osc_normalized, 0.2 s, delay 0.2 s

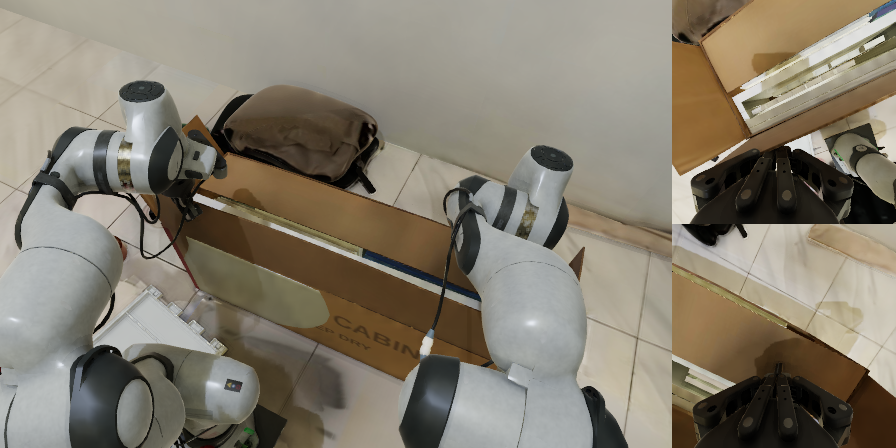R 519 -181 368, 1 4 -100, 46 -89 -3, 0. L 296 442 443, 1 5 -100, -41 -91 -5, 1. Camera -109 -115 1282, 52 25 -82, 44 -90 0

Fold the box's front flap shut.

[0.000, 0.000, 0.000, 0.000, 0.000, 0.000, 1.00, 0.111, -0.040, -0.109, 0.004, 0.004, -0.003, 1.00]
